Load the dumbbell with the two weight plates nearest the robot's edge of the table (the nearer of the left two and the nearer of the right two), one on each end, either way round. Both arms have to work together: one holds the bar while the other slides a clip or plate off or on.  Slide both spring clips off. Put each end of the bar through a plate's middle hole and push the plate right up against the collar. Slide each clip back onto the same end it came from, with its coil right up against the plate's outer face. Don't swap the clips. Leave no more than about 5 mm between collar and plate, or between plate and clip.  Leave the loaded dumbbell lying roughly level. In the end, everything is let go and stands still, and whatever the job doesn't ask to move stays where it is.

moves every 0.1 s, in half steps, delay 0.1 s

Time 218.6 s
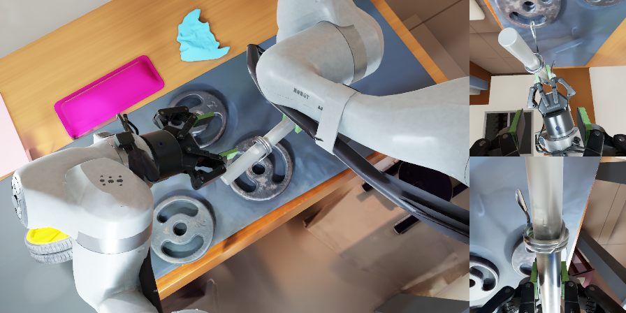C575 R529714322505596471562475426028e591603252 L496686308569559541448500586070e508595189

R492476499504526495490 L535560495
R491478501503516499490 L525552498
R490478502502508501490 L518546499
R491478505502506501490 L513536499
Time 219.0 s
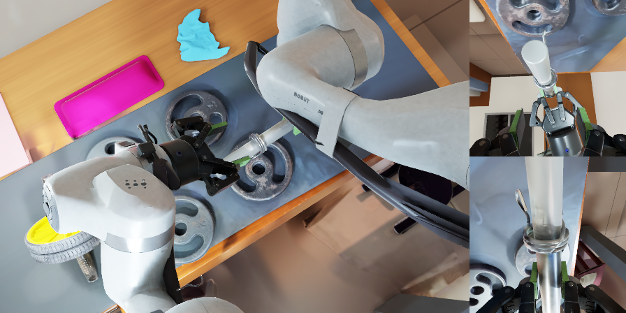C575 R529714321505596472552474419028e591603250 L500696307569559541448500586070e509597191

R491476505504506502490 L510530502
R491476505504506502490 L508524501
R491478505 L506520502
R493484501 L504520502
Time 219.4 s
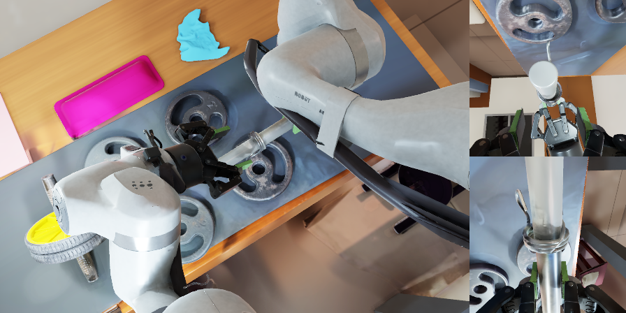C575 R528713322504596473551475418028e591602250 L501701307569560541448500586070e510599193

R497492501 L504520502
L504520502
R502504501 L504518502
R503506499 L504512502
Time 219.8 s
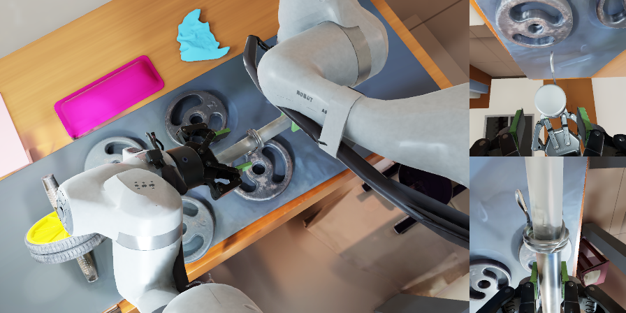C575 R528710322503596473550476417028e592601249 L501704307569560541448500586070e511600195

R500504500 L503504503
L503500503502498494500
L503496503504498495500
L503496503504498495500
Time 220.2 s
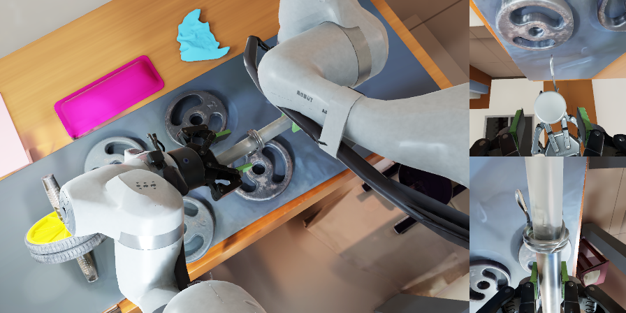C575 R528711322503596473550475417028e592601249 L502706307569560541449500586070e511600195

L503496503
hold
hold
hold
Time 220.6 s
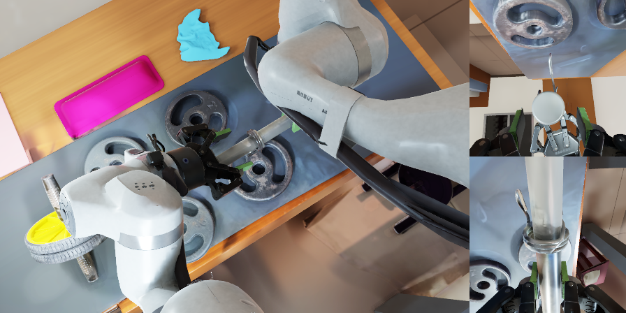C575 R528711322503596473550475417028e592602249 L502706307569558542448500585070e510601196

hold
L502498496
L502496496
L501496498
L501496498
L501496498
L501496498
